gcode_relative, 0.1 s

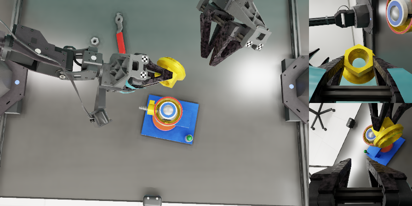R -6 -105 299, -67 37 -64, 74 43 -52, 25. L -33 -17 230, -2 -94 -34, 8 34 -94, 44. Camera -194 5 811, 18 -1 -98, 3 -100 1

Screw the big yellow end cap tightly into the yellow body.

T1 G91 G1 X-2.6 Y-4.9 Z-0.9 A0.6 B-3.5 C2.0 S61.7
T2 G91 G1 X-2.8 Y0.6 Z-1.4 A2.5 B3.0 C0.1 S31.8
